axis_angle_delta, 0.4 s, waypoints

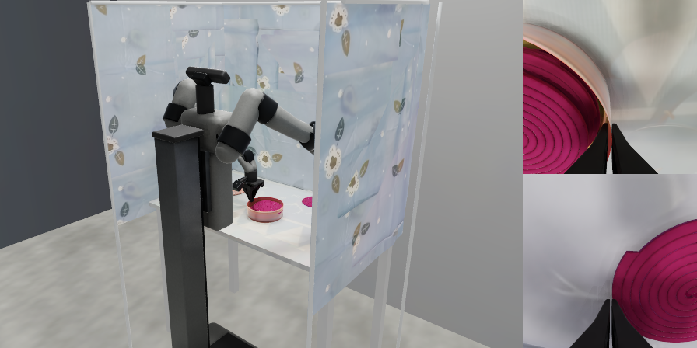R 495 -370 21, -1 -2 -100, 94 34 -1, 1. L 329 97 57, 1 -1 -100, 1 100 -1, 3. Camera -1073 -1116 852, 72 60 -34, 64 -77 0

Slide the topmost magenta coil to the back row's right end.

right position: -0.1 0.0 -0.5; rotation: 0.76 0.49 -0.42 0.5; gripper: 0.3
left position: -0.2 -0.2 0.0; rotation: -0.86 0.13 -0.49 0.1; gripper: 0.0
